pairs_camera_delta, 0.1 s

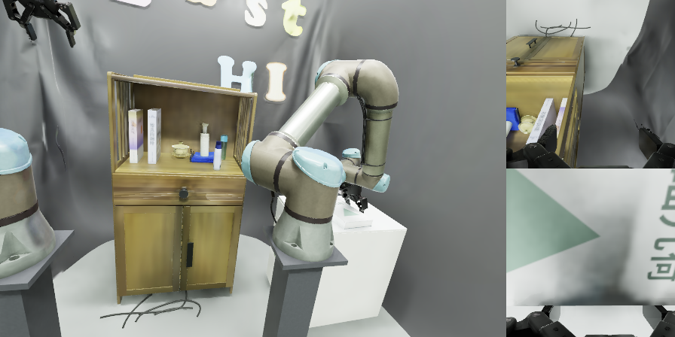R 510 211 1170, 22 90 38, -34 -30 89, 88. L -557 -353 652, -20 69 70, -97 -4 -24, 88. Camera 344, 12 -95 -28

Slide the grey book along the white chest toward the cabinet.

R: position x=-14 y=-2 z=-6 rotation rx=+0.1 ry=-0.1 rz=+0.0
